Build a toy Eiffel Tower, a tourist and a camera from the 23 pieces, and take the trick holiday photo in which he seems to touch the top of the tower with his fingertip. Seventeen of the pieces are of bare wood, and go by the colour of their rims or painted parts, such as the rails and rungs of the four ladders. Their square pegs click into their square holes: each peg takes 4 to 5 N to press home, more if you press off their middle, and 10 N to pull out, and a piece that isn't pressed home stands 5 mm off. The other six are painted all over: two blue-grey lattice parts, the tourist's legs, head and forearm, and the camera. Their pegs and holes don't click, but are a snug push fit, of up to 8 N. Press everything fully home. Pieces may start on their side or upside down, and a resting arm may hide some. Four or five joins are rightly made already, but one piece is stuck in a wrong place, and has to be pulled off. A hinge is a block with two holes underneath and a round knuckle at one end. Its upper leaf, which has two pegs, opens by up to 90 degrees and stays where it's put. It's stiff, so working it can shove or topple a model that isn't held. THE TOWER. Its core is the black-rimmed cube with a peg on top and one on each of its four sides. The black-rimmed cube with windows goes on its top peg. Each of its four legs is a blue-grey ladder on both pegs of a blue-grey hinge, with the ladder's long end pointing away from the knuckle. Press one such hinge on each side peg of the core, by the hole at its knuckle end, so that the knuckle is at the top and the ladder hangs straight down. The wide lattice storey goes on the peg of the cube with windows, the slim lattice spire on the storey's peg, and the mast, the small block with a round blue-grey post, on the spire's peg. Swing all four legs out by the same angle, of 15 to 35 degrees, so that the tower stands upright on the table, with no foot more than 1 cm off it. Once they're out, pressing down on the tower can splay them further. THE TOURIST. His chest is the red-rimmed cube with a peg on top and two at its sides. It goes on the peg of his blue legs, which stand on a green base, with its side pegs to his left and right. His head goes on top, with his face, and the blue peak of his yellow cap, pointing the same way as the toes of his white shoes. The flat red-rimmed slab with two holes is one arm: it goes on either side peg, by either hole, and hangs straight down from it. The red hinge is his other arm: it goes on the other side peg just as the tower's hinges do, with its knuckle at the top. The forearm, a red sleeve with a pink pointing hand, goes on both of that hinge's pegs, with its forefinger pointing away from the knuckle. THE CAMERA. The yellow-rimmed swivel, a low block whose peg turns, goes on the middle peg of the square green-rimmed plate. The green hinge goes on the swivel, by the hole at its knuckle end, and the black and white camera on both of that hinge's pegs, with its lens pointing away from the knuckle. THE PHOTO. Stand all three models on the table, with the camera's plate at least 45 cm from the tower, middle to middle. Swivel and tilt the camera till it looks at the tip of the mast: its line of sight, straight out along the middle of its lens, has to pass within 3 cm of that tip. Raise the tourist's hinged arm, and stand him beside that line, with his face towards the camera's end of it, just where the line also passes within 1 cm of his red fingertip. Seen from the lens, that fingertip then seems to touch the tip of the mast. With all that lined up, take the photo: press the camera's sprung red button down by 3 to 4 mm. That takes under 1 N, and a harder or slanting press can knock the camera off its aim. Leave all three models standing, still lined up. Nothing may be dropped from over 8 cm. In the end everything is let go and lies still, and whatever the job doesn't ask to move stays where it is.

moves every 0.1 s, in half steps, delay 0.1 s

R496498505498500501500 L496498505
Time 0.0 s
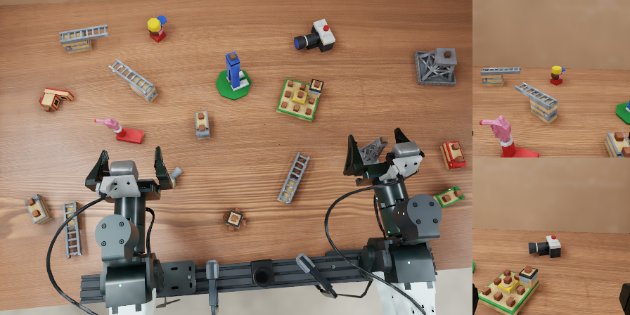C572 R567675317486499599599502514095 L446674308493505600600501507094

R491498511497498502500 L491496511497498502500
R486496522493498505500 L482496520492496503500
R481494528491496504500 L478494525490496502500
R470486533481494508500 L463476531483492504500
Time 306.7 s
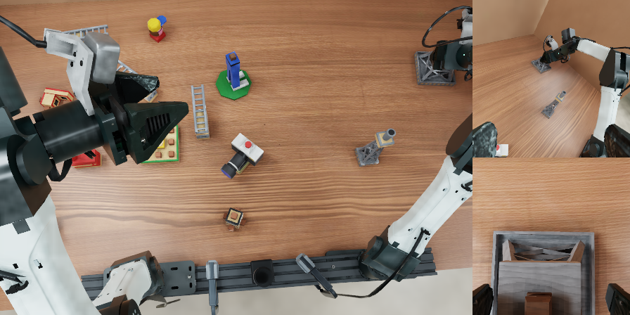C572 R632708380503586551600500495076 L479602302582529550558458430063

R496502501
R496504501
R494504502
R496502501
R496504501
R496504501
R496504501
R496504501
R496504501
R496504501
R496502501
R496502501
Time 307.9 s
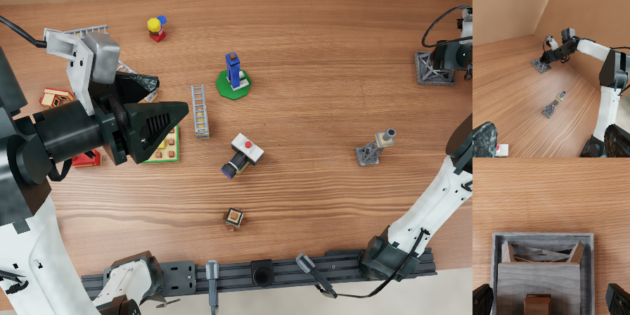C572 R632708380504586551600499494076 L479602302582529550558458430063

R496502501
hold
hold
R499502498498500501460
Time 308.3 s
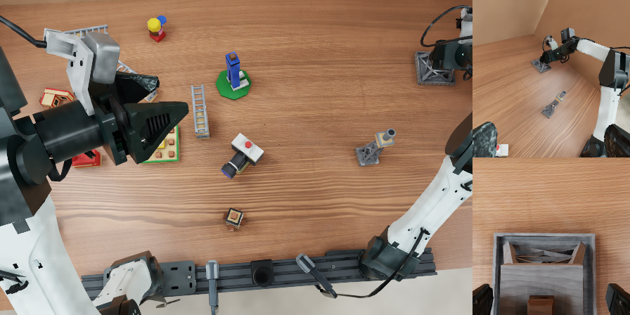C572 R632708380504586551600499494066 L479602302582529550558458430063

R497502499498500501460
R500502500500500500476
R500502500500500500485
R497502499498500501485
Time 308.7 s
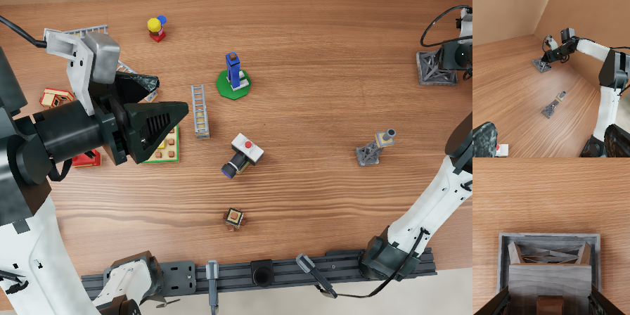C572 R632708380504586551600499494046 L479602302582529550558458430063

R499502498498500501485
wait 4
R499478498
R499456498502500499490
R493434497
R487416499507498495490
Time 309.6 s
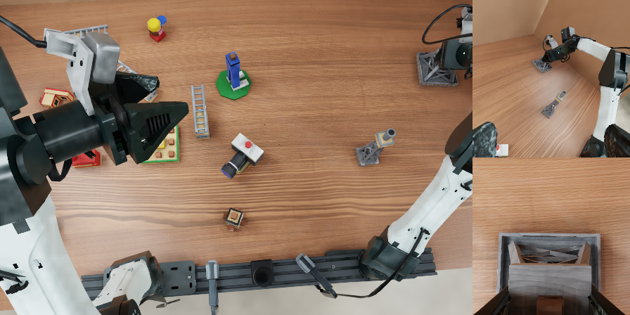C572 R631707379502588548600501494046 L479602302582529550558458430063

R462426490507494495490
R442434487511492495490
R434446478509490496490
R428456470508490497490
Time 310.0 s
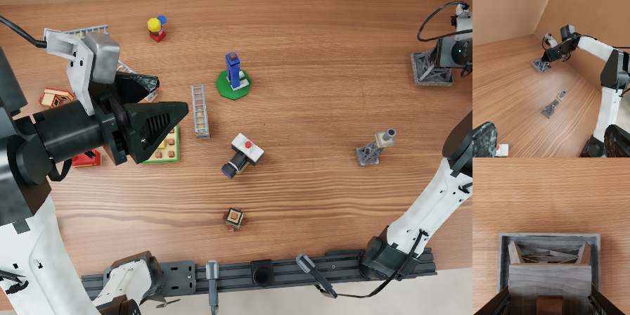C572 R622703377500588548600501499046 L479602302582529550558458430063

R424464465508490497490
R425466462506490498490
R423462463508490497490
R423460463508490497490
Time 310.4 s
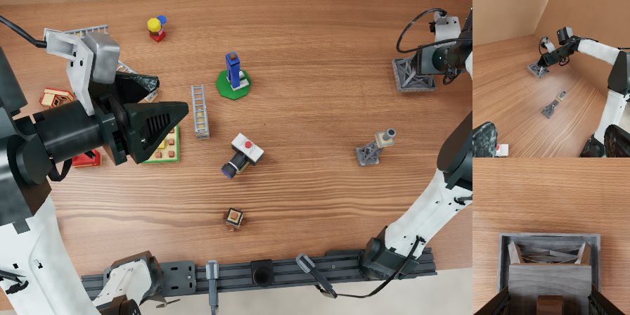C572 R610703373497588547600501505046 L479602302582529550558458430063

R427464461508492497490
R427466461508492497490
R425468459508492497490
R428470460506492498490
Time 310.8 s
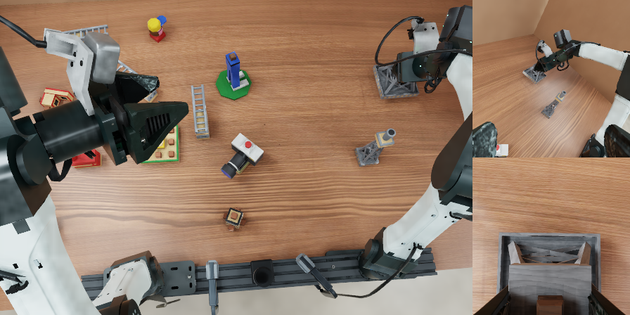C572 R597702367494588547599501511046 L479602302582529550558458430063

R427472461506492498490
R427472461508492497490
R429476461506492498490
R428476460507492500490
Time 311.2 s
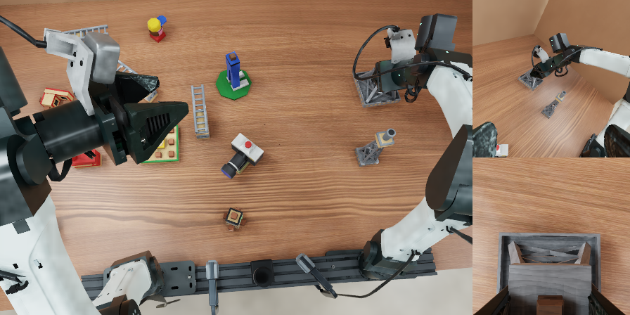C572 R582701361490588547598501519046 L479602302582529550558458430063

R428476460507492500490
R431478460507494500490
R431478460507494500490
R430480459507494500490
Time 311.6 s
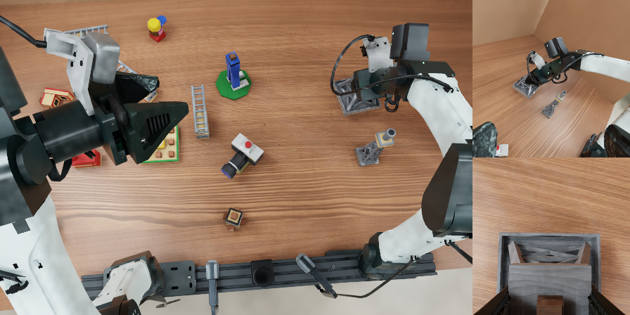C572 R570700357487588546597501524046 L479602302582529550558458430063

R433482459507494500490
R431482460507494500490
R433482459507494500490
R435484460507494500490
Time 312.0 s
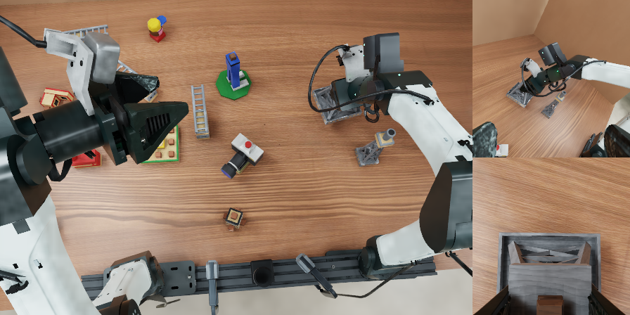C572 R557700351484588546595501531046 L479602302582529550558458430063

R442492462507496500490
R450502466507498500490
R460508470504500499490
R481500476
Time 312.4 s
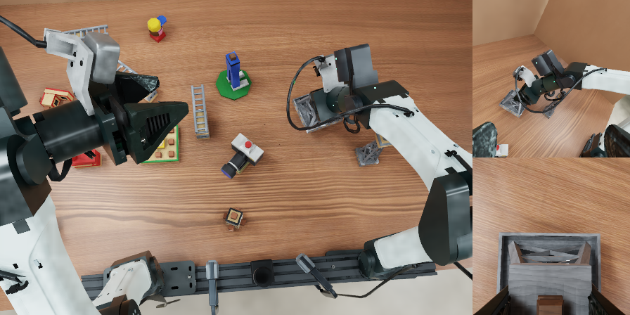C572 R546701346482587545593501536046 L479602302582529550558458430063

R501506487506504501490
R510512493507504500490
R512518492
R513518491
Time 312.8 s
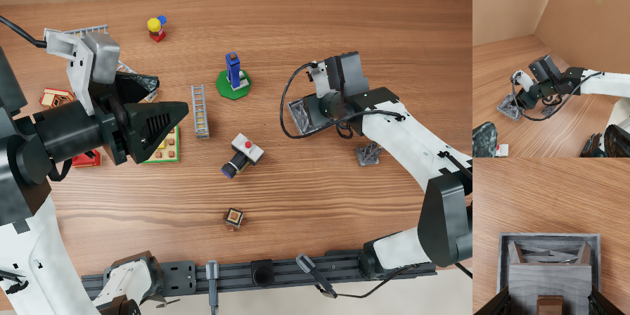C572 R545704346482586547594501535046 L479602302582529550558458430063

R513516491
R512518489
R513520491
R513518491
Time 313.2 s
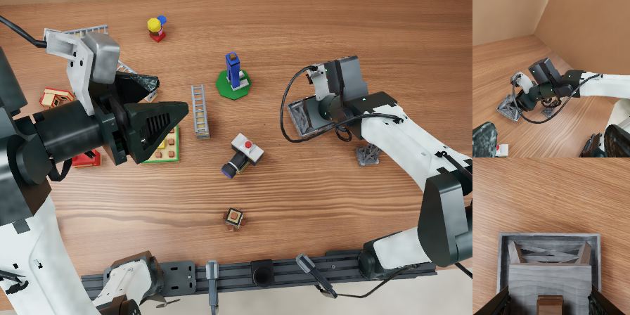C572 R544705346481586548594500535046 L479602302582529550558458430063

R513520491
R513518491
R513516491
R512514489
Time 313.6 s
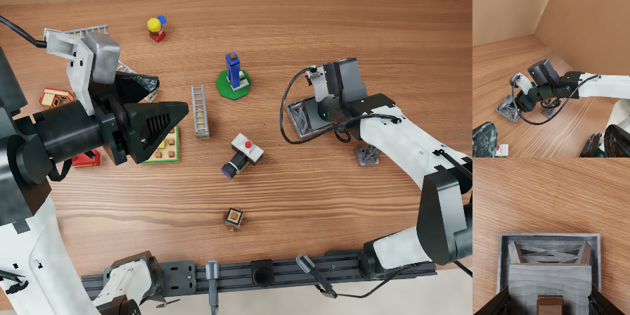C572 R544707346481586548594501535046 L479602302582529550558458430063

R513512491
R513510491
R513510491
R513510491
R513510491
R513510491
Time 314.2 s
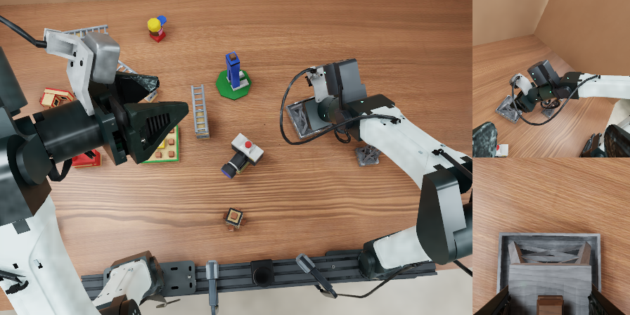C572 R545708345481586548594500535046 L479602302582529550558458430063

R510506493
R507504493
R505504494
R505504494
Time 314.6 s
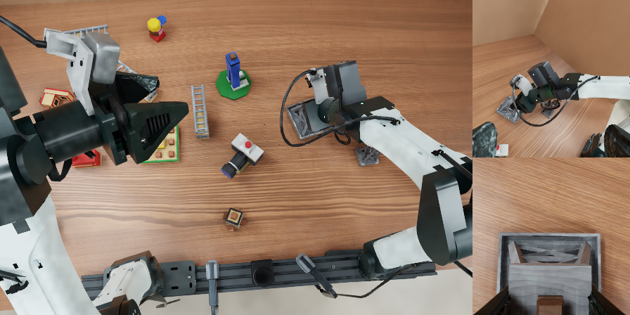C572 R545708345481586548594500535046 L479602302582529550558458430063

R507504495
R507504495
R507504495
R507504495
R505504494
R507504495
R507504495
R507504495
R507504495499500498537
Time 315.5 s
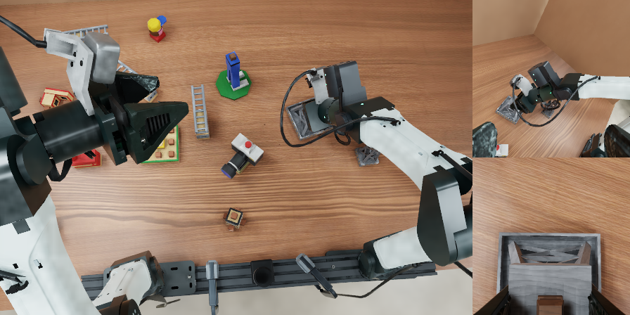C572 R545708345481585548594500535046 L479602302582529550558458430063

R507504495499500498537
R504498499499500498522
R499492503
R498492504
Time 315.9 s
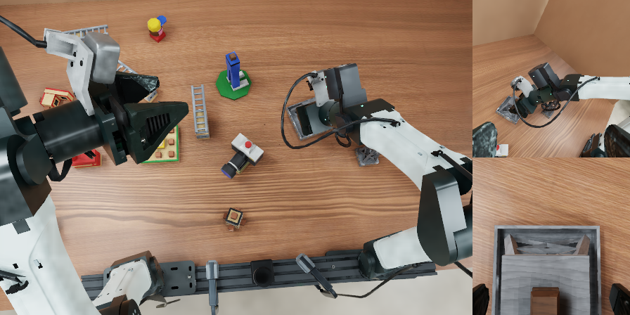C572 R546709344483586547594500535081 L479602302582529550558458430063

R498492504
R497468502504498502500
R496446498507498503500
R500416493511498502500
R504388495516496501500
